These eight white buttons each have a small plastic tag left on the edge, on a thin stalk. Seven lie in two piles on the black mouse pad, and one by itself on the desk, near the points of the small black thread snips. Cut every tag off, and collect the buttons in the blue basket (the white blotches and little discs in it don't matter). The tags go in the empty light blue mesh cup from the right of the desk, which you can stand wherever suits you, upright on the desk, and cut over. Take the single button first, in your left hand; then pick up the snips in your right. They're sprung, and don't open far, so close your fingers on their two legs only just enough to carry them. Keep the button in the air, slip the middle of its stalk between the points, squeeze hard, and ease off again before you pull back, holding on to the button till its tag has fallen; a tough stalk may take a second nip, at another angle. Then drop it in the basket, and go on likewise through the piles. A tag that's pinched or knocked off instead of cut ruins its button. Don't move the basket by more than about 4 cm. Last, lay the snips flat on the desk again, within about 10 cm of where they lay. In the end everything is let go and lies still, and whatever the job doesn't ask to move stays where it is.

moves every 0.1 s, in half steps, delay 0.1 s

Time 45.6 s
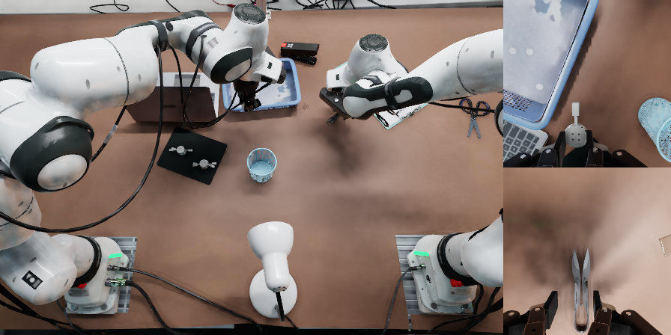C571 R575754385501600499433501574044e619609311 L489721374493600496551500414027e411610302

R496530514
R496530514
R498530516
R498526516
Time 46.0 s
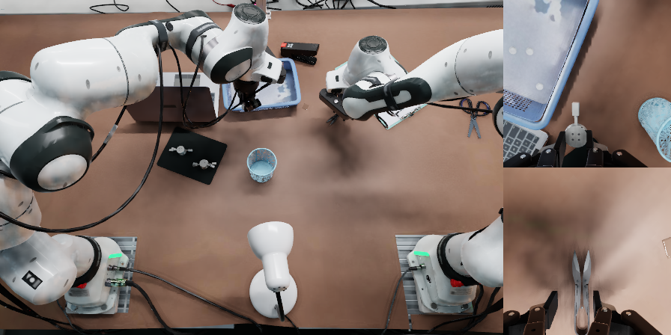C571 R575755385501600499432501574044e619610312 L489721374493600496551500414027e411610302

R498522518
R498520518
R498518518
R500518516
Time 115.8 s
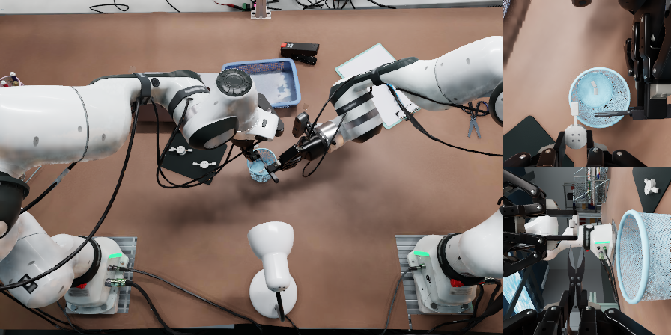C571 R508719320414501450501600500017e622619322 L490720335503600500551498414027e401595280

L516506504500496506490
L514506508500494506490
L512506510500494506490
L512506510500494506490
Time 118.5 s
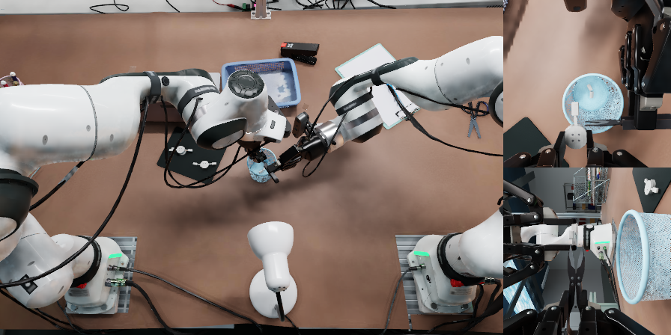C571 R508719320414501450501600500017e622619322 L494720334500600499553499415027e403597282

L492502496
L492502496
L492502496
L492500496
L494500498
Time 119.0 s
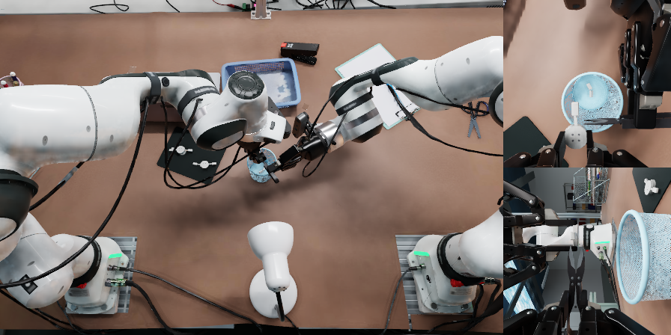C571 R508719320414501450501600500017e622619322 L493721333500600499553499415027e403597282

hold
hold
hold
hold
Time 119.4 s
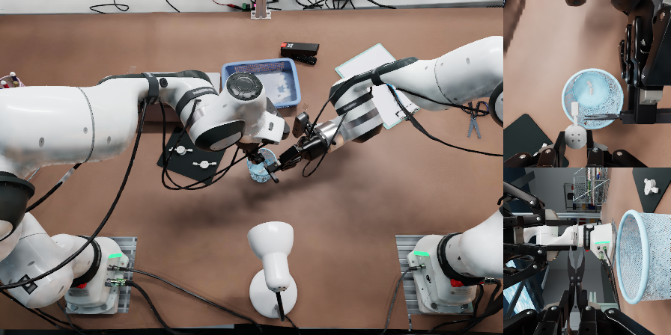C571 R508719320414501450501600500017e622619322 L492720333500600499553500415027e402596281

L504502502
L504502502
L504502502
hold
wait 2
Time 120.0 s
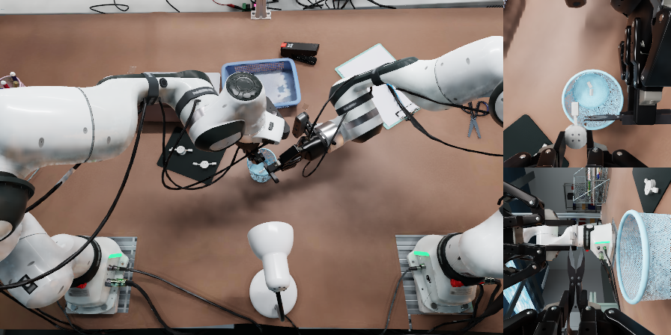C571 R508719320414501450501600500017e622619322 L493720333500600500553500415027e402596281

hold
L502504500
L502504498
L502504498
L502504498
L504504498
L504502498
L504502498
L504502498
L504502498
L504502498
L504502498
L504502498
L504502498
L504502498
L504502498
L504502496
L506502494
L508500492
L508500490
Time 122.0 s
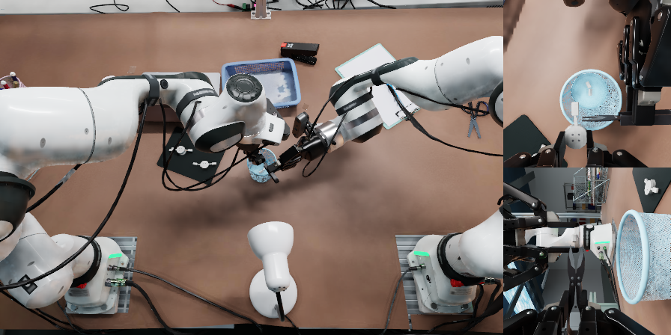C571 R508719320414501450501600500017e622619322 L493721332500600500553499415027e403596281

L508500490
L506498492
L506498492
L506498492
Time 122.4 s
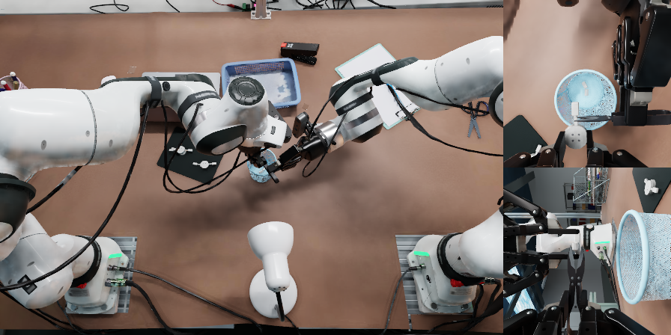C571 R508719320414501450501600500017e622619322 L494721331500600499553499415027e403596281

L504500496
L504500498
hold
hold
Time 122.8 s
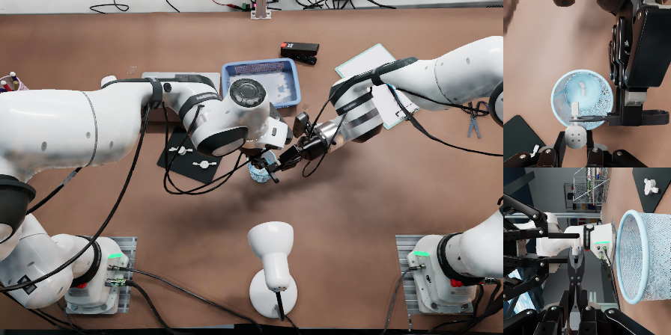C571 R508719320414501450501600500017e622619322 L495721330500600499553499415027e403596281

hold
R500500500500500500492
R500500500500500500492
R500500500500500500492
R500500500500500500495
R500500500500500500495
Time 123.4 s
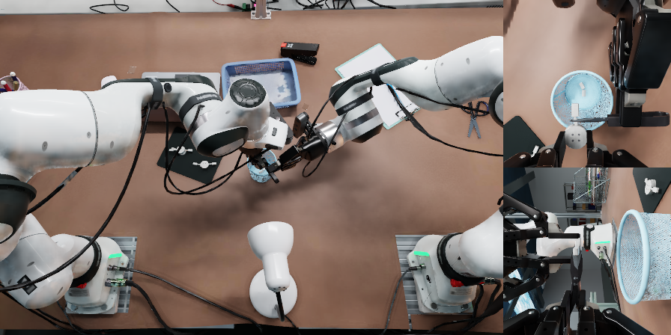C571 R508719320414501450501600499014e622619322 L495721330501600500553499415027e403596281

R500500502500500500495
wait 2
L496498500
L496498500
L498498500
L500498502
L502498502
L504498504
L502498502
L502500502
hold
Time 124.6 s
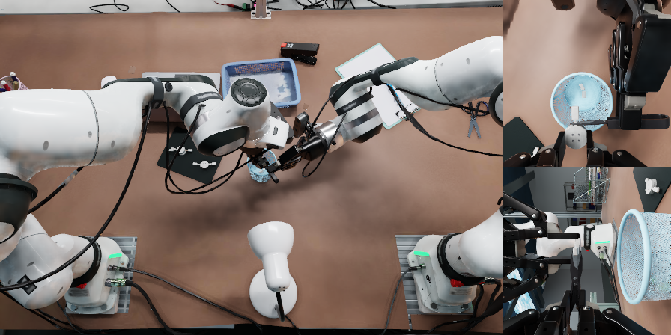C571 R507719320414501450501600499014e622619322 L495721330501600499553499415027e403596281

hold
hold
hold
R500500502502500500514
hold
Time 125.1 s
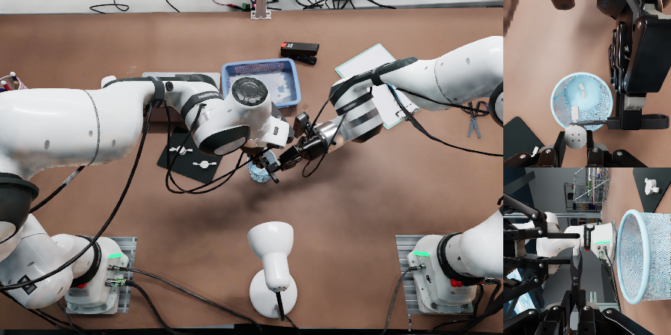C571 R508719320414501450501600499014e622619322 L496721330500600499553499415027e404597281

hold
R498500500502500500491
R498500498502500500489
R498500498500500500490
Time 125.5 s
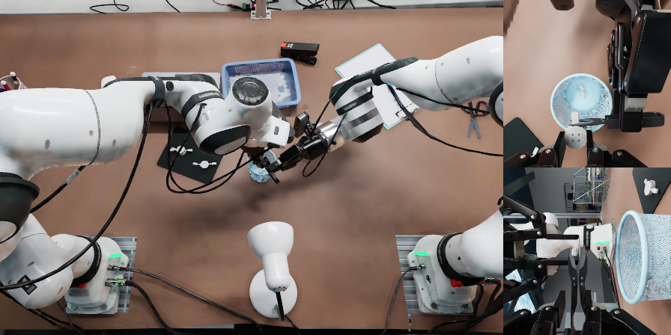C571 R508719320414501450501600500022e622619322 L496721330501600499553499415027e404597281

hold
hold
hold
hold
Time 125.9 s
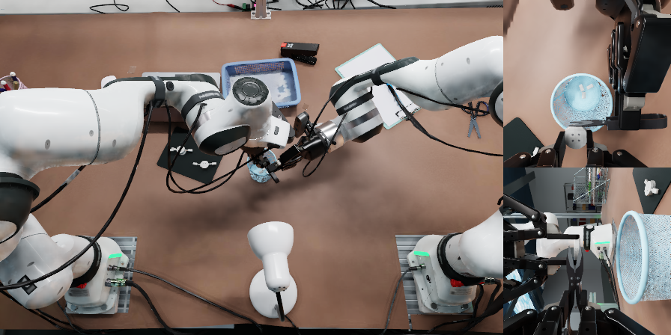C571 R508719320414501450501600500017e622619322 L496721330501600499553499415027e404597281

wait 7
L492500504
L484500508
L472500525
L459500541
L455502565
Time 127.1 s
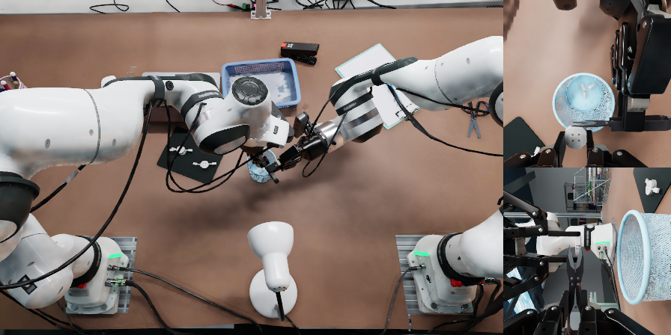C571 R508719320414501450501600500017e622619322 L495721332500600499554499416027e404597282

L454504583
L463504577
L482512584
L502518588
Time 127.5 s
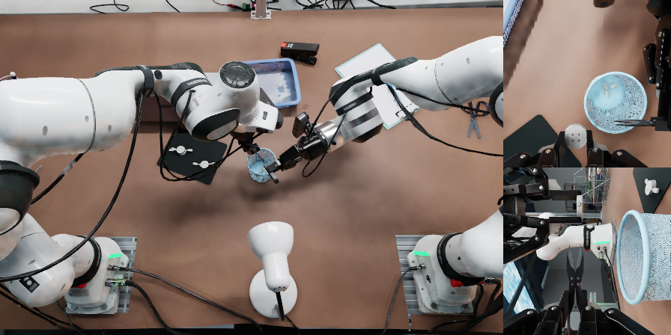C571 R508719320414501450501600500017e622619322 L488722342500600500555500416027e403597284

L514520584500506498490
L520524590498506500490
L522526594498506500490
L518522588498506500490
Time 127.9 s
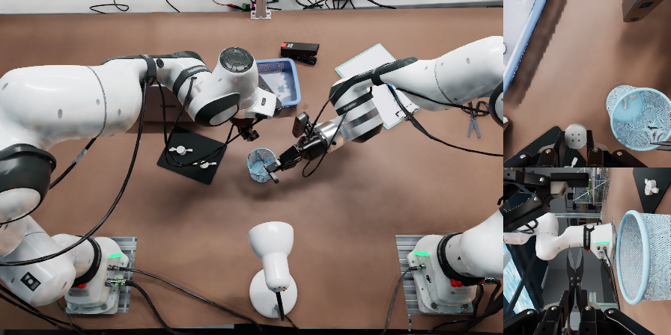C571 R508719320414501450501600500017e622619322 L489724353500600500555500416027e405601290

L518522592498506500490
L516522596498506500490
L516518588498506500490
L516520594498506500490
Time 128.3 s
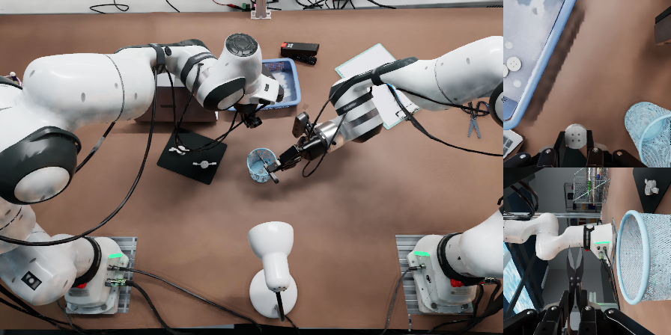C571 R508719320414501450501600500017e622619322 L491728365500600500555500416027e409606298

L518520596498506500490
L516518590498506500490
L518520594498506500490
L518522598498506498490
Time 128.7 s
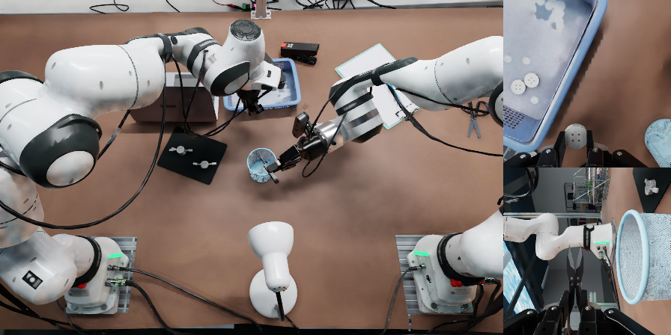C571 R508719320414501450501600500017e622619322 L492731378500600500555500417027e413614305

L518520590500506498490
L518522594500506498490
L518526596500506500490
L518522588498506500490
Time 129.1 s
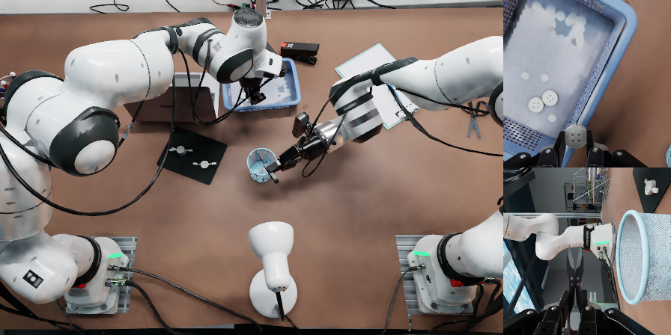C571 R507719320414501450501600500017e622619322 L494734390500600500555500417027e416622311

L518534586498508500490
L519542578500508498490
L517536562500508498490
L513540548500506498490
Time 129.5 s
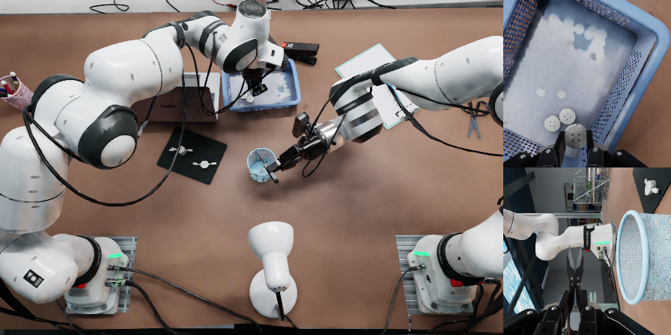C571 R507719320413501450501600500017e622619322 L496740400499600500555500417027e419633317

L511536538500506498490
L509530532500506498490
L506520526500508498490
L504516522500508498490
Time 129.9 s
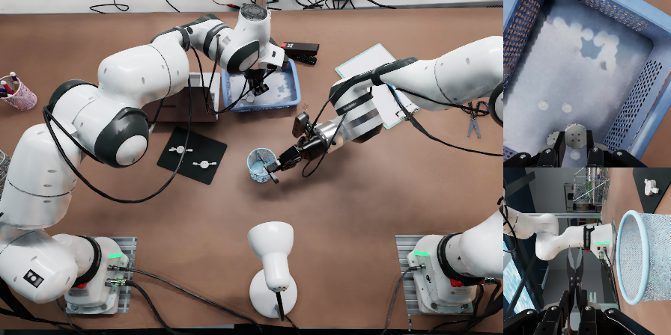C571 R507719320414501450501600500017e622619322 L497746404500600499556500417027e421641320

L504512520500508500490
L502512518500508500490
L502512516500508498490
L504514516500508498490
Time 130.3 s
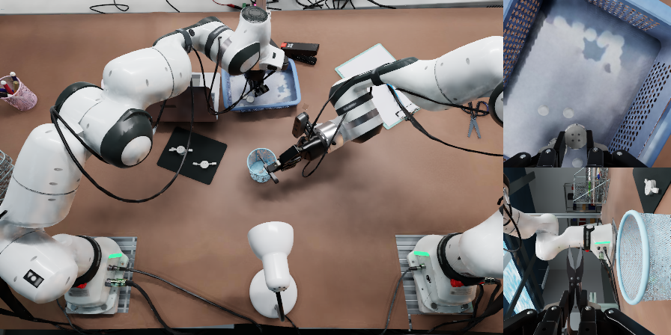C571 R507719320414501450501600500017e622619322 L497750405499600499555500417027e422644321

L504514516500506498490
L504510516502506498490
L504504516502506498490
L504500516502506498490
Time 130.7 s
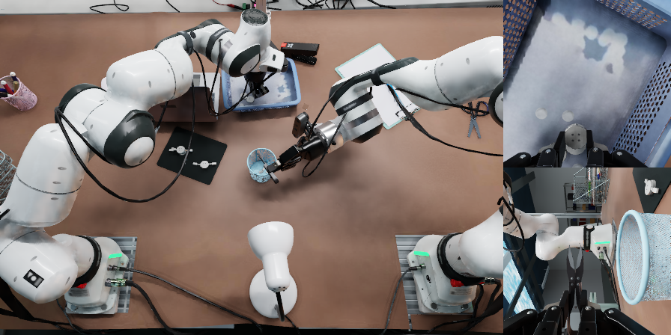C571 R507719320414501450501600499017e622619322 L497752405499600499555499417027e422646322

L504496516502506498490
L504494516502508498490
L504494514502508498490
L504494512502508498490
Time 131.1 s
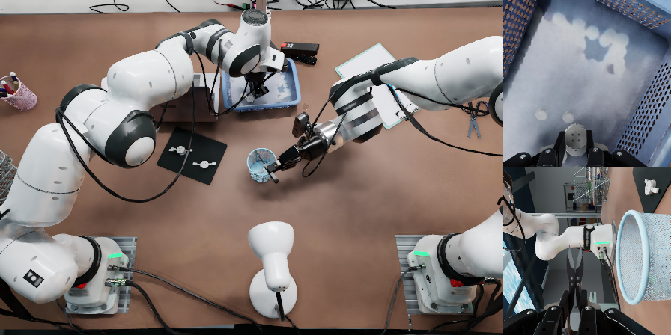C571 R507719320414501450501600499017e622619322 L497753406499600499555499417027e422647322

L502496510
L502498506
hold
hold
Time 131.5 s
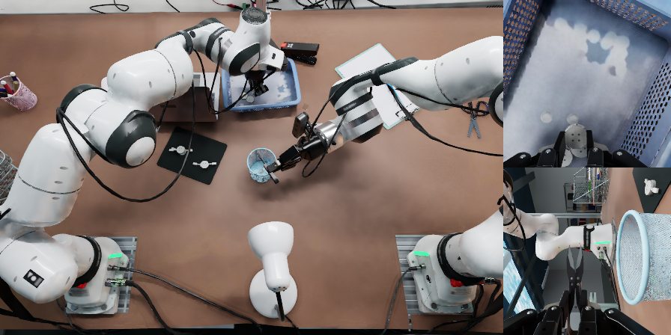C571 R507719320414501450501600499017e622619322 L497752407500600500553500415027e422647322

hold
hold
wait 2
L502496498500502500516
L502492498498506500516
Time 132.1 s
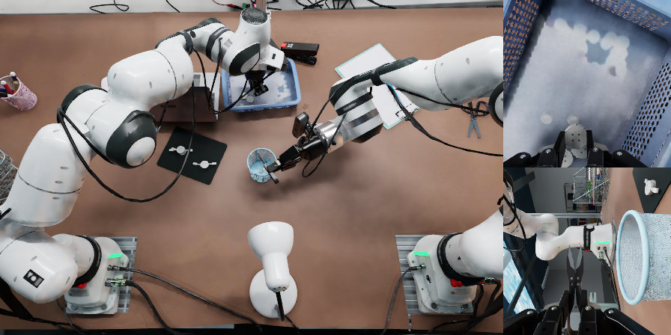C571 R507719320414501450501600499017e622619322 L497752407500600500552500415027e422647322

L502490498498510500516
L500488498498512500511
L496480494498512500500
L494472490498512500500
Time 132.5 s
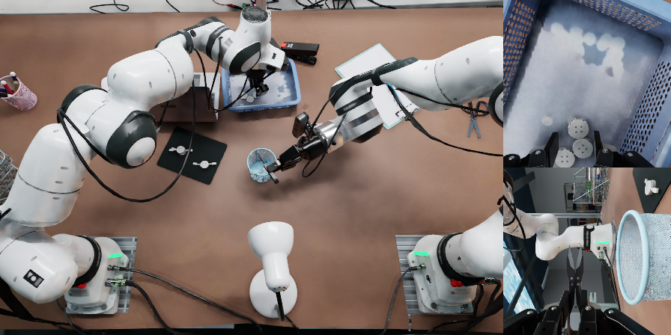C571 R507719320414501450501600499017e622619322 L498751408500600500548500412043e422647322

L486444476498514500500
L481416464498514500500
L471416433496514502500
L462428403496512502500
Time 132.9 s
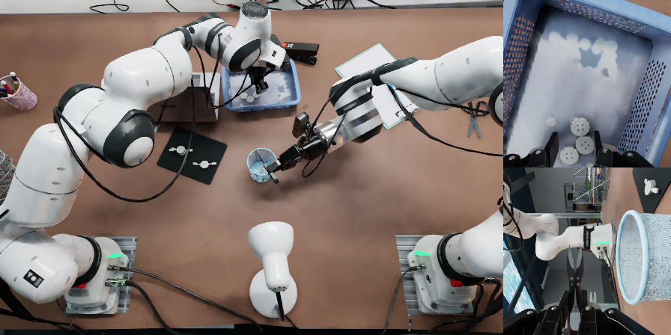C571 R507719320413501450501600499017e622619322 L498746408501600502542501409042e422644321

L458450399494510502500
L456470389496510502500
L454482385498510500500
L458488393498510500500
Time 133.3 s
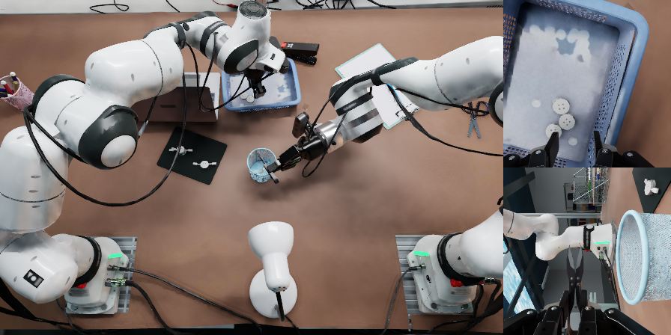C571 R507719320414501450501600499017e622619322 L496739398500600500538500407042e419631316

L454488389500510500500
L452486387500512500500
L454484397500510500500
L446484395500512500500
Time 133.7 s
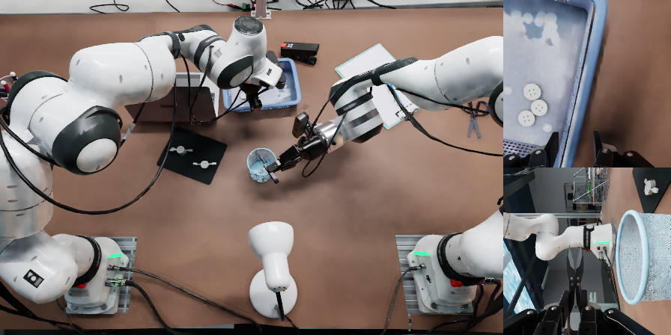C571 R507719320414501450501600499017e622619322 L494739385500600499533499406042e415621311

L440486395502512500500
L442488405502510500500
L434490403502510500500
L428490401502512500500
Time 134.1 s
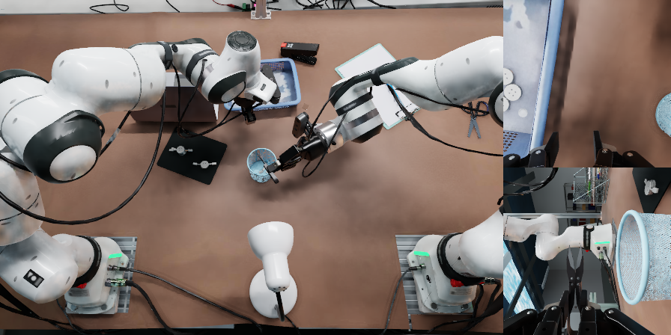C571 R507719320414501450501600499017e622619322 L489739373500600498529498404042e412613305

L430490411502512500500
L422492411502512500500
L414494410502512498500
L419496419502510498500
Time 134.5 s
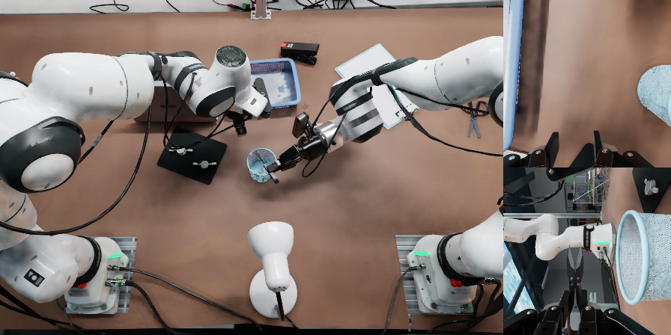C571 R507719320414501450501600499017e622619322 L482739363499600498524498403042e407607300

L412498416502510498500
L408498416502510498500
L413498422502510498500
L409498422502510498500
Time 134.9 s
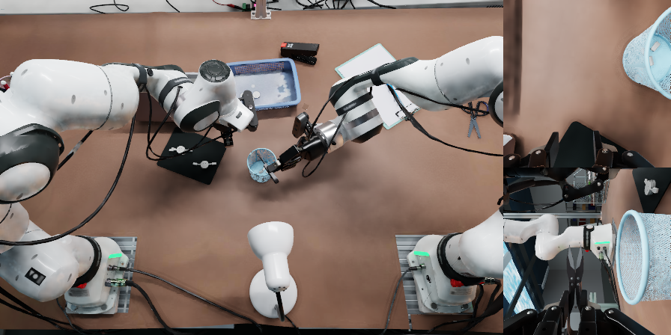C571 R507719320414501450501600499017e622619322 L473741355499600498519499402042e403602295

L405498420502510498500
L413498426502508498500
L415506428502508498500
L421514435502508498500
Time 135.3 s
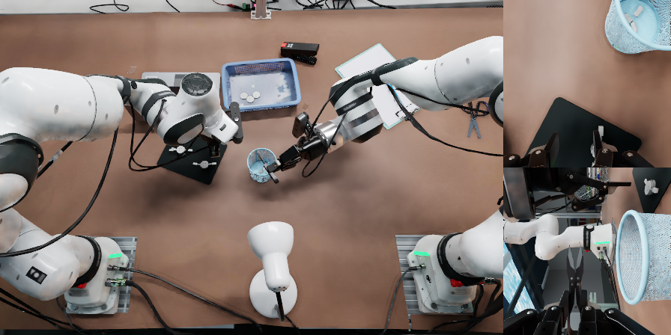C571 R507719320414501450501600499017e622619322 L463743348499600498514498401042e399598290

L433514443502508498500
L447522451502506498500
L459522459
L467522465
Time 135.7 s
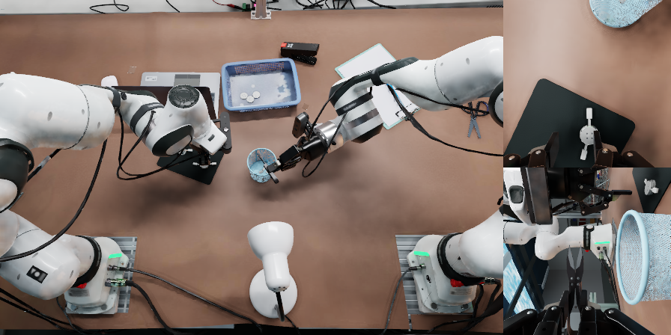C571 R507719320414501450501600499017e622619322 L456746343500600498511498401042e397597288

L473518471
L476518478
L478520482
L480524484
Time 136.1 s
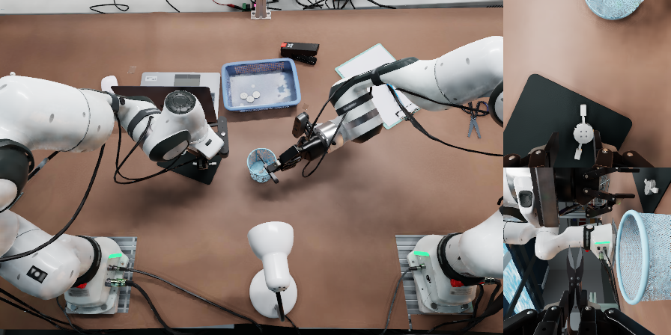C571 R507719320414501450501600499017e622619322 L455748341500600498511498401042e397597288

L480528484
L480532486
L478530486
L480524486
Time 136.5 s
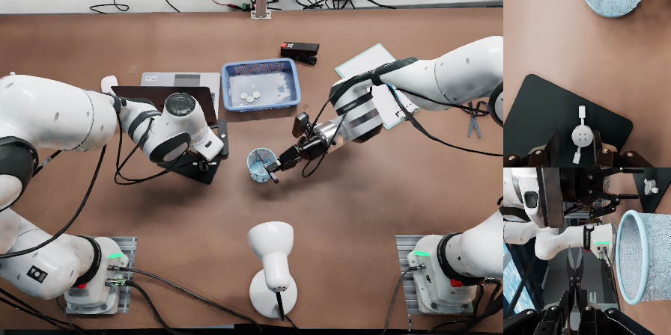C571 R507719320414501450501600499017e622619322 L455751340501600498511498401042e397597290

L482516486
L482510486
L484508486
L484506486
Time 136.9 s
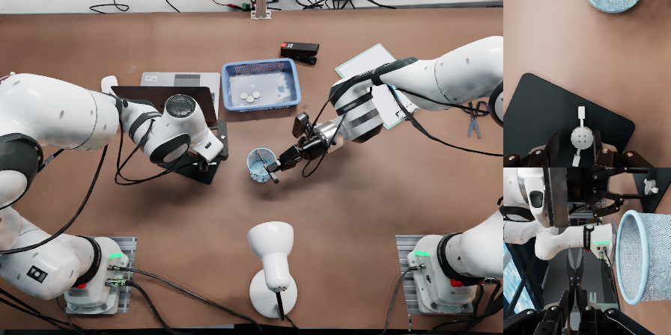C571 R507719320414501450501600499017e622619322 L454753340501600498510498401042e398598291

L484506488
L486504490
L492500494
L496496496
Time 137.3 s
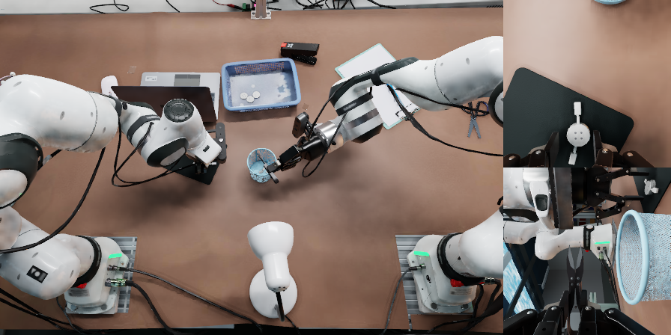C571 R507719320414501450501600499017e622619322 L452754339500600499510499401042e398598291

L500494498
L502492498
L502492498
L502492500
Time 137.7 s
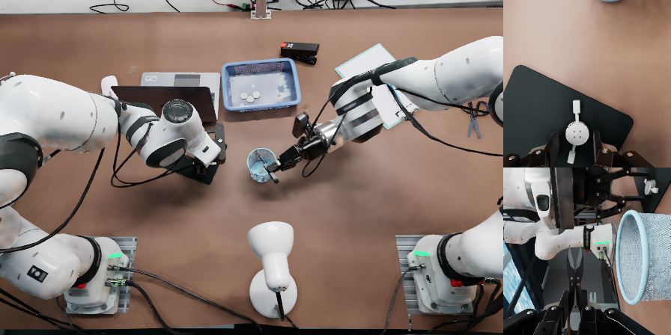C571 R507719320414501450501600499017e622619322 L452754339500600499510499401042e398598291

L500492500
L498494502
L498496500
L496498498
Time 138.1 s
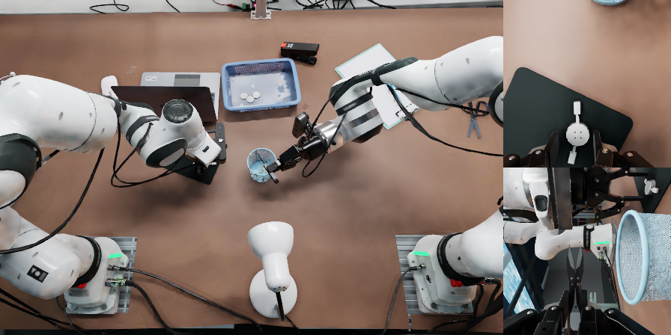C571 R507719320414501450501600499017e622619322 L453754339501600499510499401042e397598291

L496500496
L496500496
hold
hold
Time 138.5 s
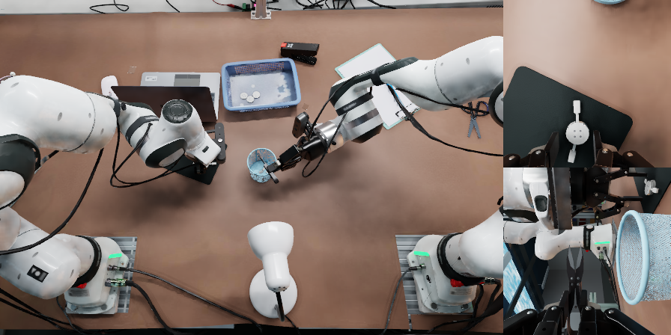C571 R507719320414501450501600500017e622619322 L452753339501600499510499401042e397598291

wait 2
L502506500
L502512500
L504518498500498502500
L504518498
L506518500
L506516500
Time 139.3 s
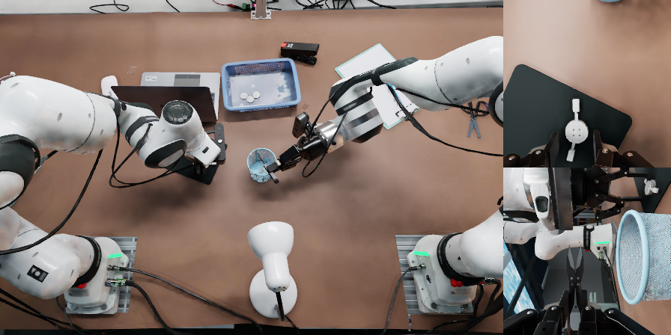C571 R507719320414501450501600500017e622619322 L452754338500600500511500401042e397598291

L508516500
L508516500
L508516500
L506516502
L506516504
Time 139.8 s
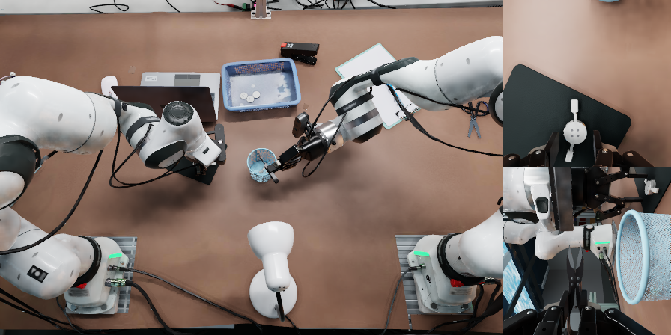C571 R507719320414501450501600500017e622619322 L452754338500600500511500401042e398598291

L506512506
L508508508
L510504508
L506500506
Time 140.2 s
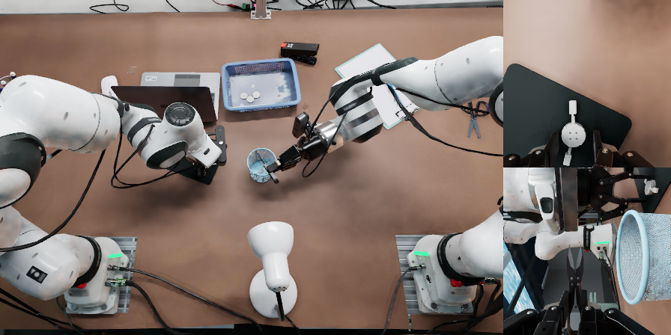C571 R507719320414501450501600500017e622619322 L452756338499600499511499401042e399599292

L504498504
hold
hold
hold
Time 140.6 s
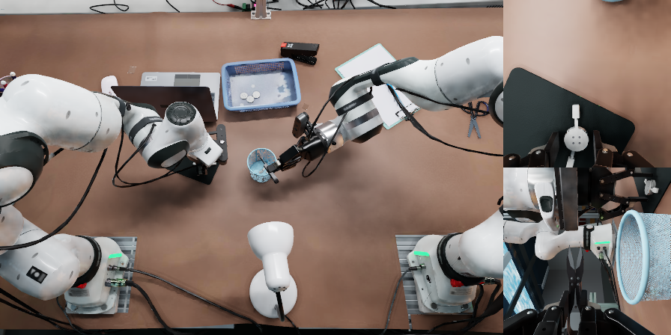C571 R507719320414501450501600500017e622619322 L453756339500600499511499401042e399599293

hold
L498498498500500500460
L498498498500500500460
L498498498500500500460
L498498498500500500473
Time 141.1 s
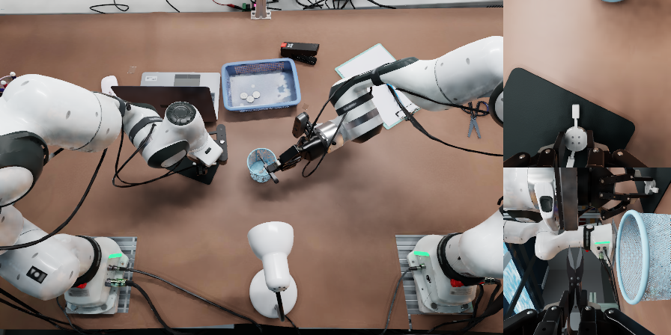C571 R507719320414501450501600500017e622619322 L453756339500600499511499401027e399599293

L498498498500500500474
L498498498500500500474
L498498498500500500474
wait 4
L500482500
L502466500
L522446504500490500490
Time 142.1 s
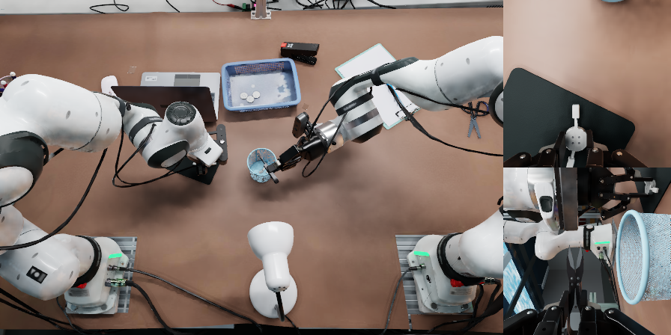C571 R507719320414501450501600500017e622619322 L453756339500600499511499401027e399599292

L540426509500480500490
L562412511498470500490
L578402515498468500490
L588402516496466502490
